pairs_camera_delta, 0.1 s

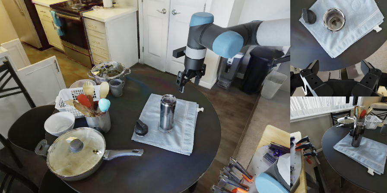R 194 -42 790, 1 77 64, 83 -37 42, 85. Camera 825, -1 -77 -64

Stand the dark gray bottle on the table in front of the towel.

position x=-39 y=+3 z=+90 rotation rx=-0.1 ry=-7.7 rz=-6.5
